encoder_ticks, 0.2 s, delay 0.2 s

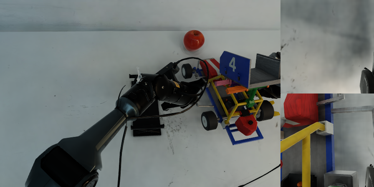R joints -20 124 -96 42 62 -44, 479 -333 81, 33 48 -81, 16 -88 -46, 6. L joints -37 140 -125 -29 43 -40, 453 -145 85, 26 -64 -72, 17 -71 69, 6. Camera 97 23 684, 53 0 -85, -1 -100 0
1815,3456,960,2521,2754,1543,6,1629,3642,622,1716,2533,1592,6

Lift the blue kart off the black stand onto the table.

1807,3483,988,2569,2705,1464,0,1627,3659,664,1674,2449,1658,0
